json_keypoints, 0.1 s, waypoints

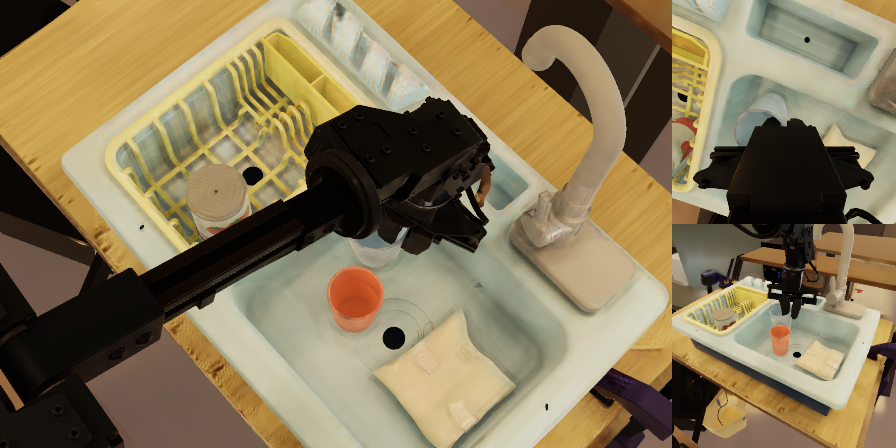R 336 -21 93, -1 8 -100, 34 -94 -8, 6. Camera 123 -168 733, 26 27 -93, 72 -70 0
{"arm": {"points": [336.9, -31.0, 212.4, 331.2, -9.2, 93.8, 340.0, -33.2, 91.7]}}

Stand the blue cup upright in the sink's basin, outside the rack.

{"arm": {"points": [337.8, -32.6, 210.4, 332.3, -11.7, 91.9, 339.1, -30.4, 90.0]}}
